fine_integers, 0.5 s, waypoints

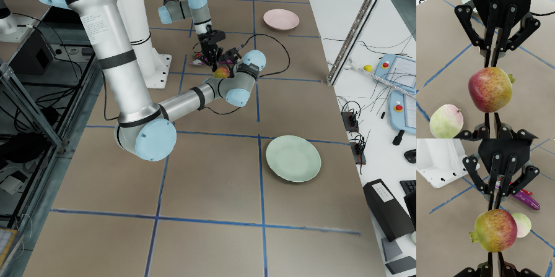R 445 -200 140, -25 52 -81, 76 63 17, 12. L 378 -119 141, 29 -34 -89, -77 -64 0, 11. Camera 403 -1132 1001, -3 58 -82, 100 7 1
44489,-20002,13973,-10532,-23998,-5486,1197,37751,-11942,14067,26080,-12226,6196,1141

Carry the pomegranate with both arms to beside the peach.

44333,-22675,14231,-10490,-23986,-5509,1160,38047,-15090,14574,26012,-12207,6279,1199
